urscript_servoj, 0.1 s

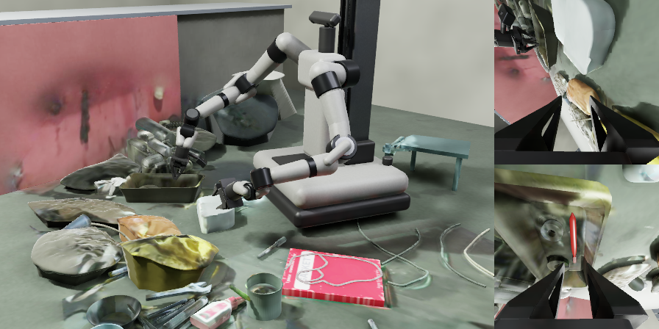R joints -32 36 -39 -74 -78 -38 -51, 520 -241 112, 25 -10 -96, 39 92 1, 36. L joints -1 36 -5 -95 -89 -59 -5, 459 147 151, 39 -71 -59, -11 60 -79, 44. Camera 911 1700 876, -32 -88 -34, -94 34 0
servoj([-0.5562, 0.6202, -0.6792, -1.2921, -1.3569, -0.6545, -0.8952]) # right
rq_move(153) # right
servoj([-0.0107, 0.6266, -0.0889, -1.6613, -1.5446, -1.0316, -0.0844]) # left
rq_move(130) # left

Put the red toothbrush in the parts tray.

servoj([-0.5756, 0.7438, -0.7159, -1.4644, -1.2342, -0.6166, -0.9875]) # right
rq_move(134) # right
rq_move(126) # left
